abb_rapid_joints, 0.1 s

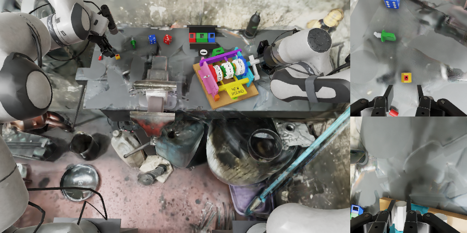R joints -49 41 41 -117 -50 169 96, 683 -338 84, 44 14 -89, -83 -30 -46, 21. L joints 11 46 -12 -87 -8 137 75, 738 278 63, 10 -24 -97, -92 -38 0, 41. Camera 72 -2 922, 39 0 -92, 2 -100 1
T_ROB_R: MoveAbsJ [-49.0,41.0,40.6,-117.2,-49.7,169.4,95.8], vmax, fine, tool0;
T_ROB_R: g_MoveTo 20.6;
T_ROB_L: MoveAbsJ [11.2,46.1,-11.9,-86.7,-8.1,136.8,75.3], vmax, fine, tool0;
T_ROB_L: g_MoveTo 41.4;

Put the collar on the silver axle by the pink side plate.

T_ROB_R: MoveAbsJ [-49.1,41.0,40.6,-117.2,-49.7,169.4,95.8], vmax, fine, tool0;
T_ROB_R: g_MoveTo 0.3;
T_ROB_L: MoveAbsJ [10.8,47.2,-11.8,-86.2,-8.0,137.5,75.2], vmax, fine, tool0;
T_ROB_L: g_MoveTo 41.3;
